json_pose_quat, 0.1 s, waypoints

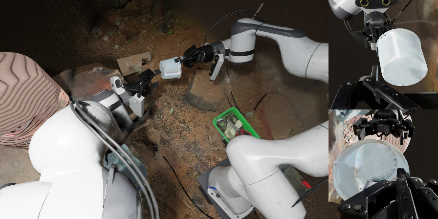R 533 -325 604, 22 97 2, -1 -2 100, 3. L 520 -219 572, 12 -98 -13, 3 13 -99, 87. Camera 116 -2 1186, 37 -23 -90, -52 -85 0
{"right": {"position": [0.533, -0.325, 0.604], "rotation": [0.081, 0.079, 0.695, 0.710], "gripper": 0.003}, "left": {"position": [0.520, -0.219, 0.572], "rotation": [0.054, -0.030, 0.749, -0.659], "gripper": 0.087}}

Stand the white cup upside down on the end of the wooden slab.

{"right": {"rotation": [0.081, 0.083, 0.692, 0.712], "gripper": 0.000}, "left": {"position": [0.521, -0.238, 0.567], "rotation": [0.057, -0.029, 0.749, -0.659]}}
